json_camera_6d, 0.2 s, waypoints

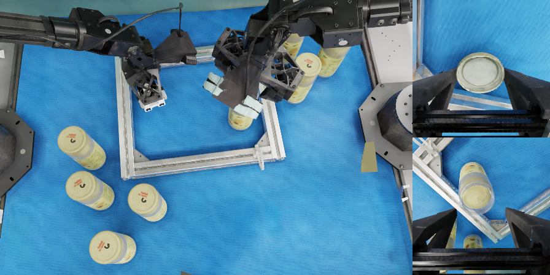R 76 -99 672, -11 30 95, -85 -52 7, 62. L -136 -106 841, 2 33 94, 39 87 -31, 54. Camera 784, -1 -32 -95
{"right": {"position": [0.076, -0.099, 0.672], "rotation": [-0.512, 0.798, -0.317, -0.852, -0.520, 0.067], "gripper": 0.062}, "left": {"position": [-0.136, -0.106, 0.841], "rotation": [0.920, -0.375, 0.114, 0.391, 0.868, -0.307], "gripper": 0.054}}

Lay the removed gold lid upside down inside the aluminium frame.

{"right": {"position": [0.076, -0.104, 0.670], "rotation": [-0.551, 0.784, -0.284, -0.834, -0.530, 0.154], "gripper": 0.063}, "left": {"position": [-0.137, -0.108, 0.848], "rotation": [0.915, -0.385, 0.116, 0.402, 0.862, -0.307], "gripper": 0.040}}
